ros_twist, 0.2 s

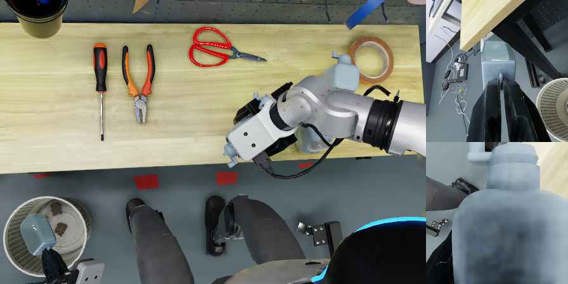R 231 7 152, -21 27 -94, 81 59 -1, 60. L 24 347 41, 77 47 -44, -2 -67 -74, 4. Camera 148 202 876, 10 -18 -98, 0 -98 18

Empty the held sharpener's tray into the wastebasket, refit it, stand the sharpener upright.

right_twist: {linear: {x: 0.000, y: 0.000, z: 0.000}, angular: {x: 0.00, y: 0.00, z: 0.00}}
right_gripper: {position: 0.019}
left_twist: {linear: {x: 0.005, y: 0.002, z: 0.010}, angular: {x: 1.48, y: 0.85, z: -0.87}}
left_gripper: {position: 0.000}
